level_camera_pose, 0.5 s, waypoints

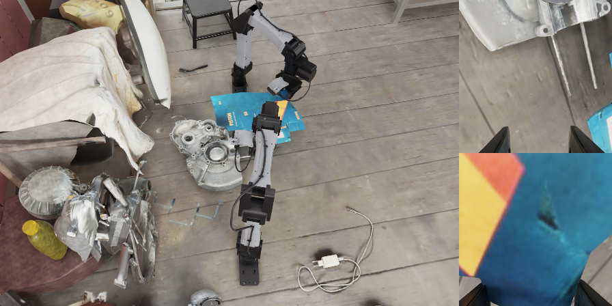R 248 1171 1036, -1 100 -1, -62 0 79, 54. L 90 1071 672, -14 96 24, 13 -22 97, 38. Camera 1296, 0 85 52, 100 0 0
R562793509499600499438500579054 L523768418486596524513478597038

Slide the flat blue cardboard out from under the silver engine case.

R530794491499600501444499583013 L523771413485597520511481598039
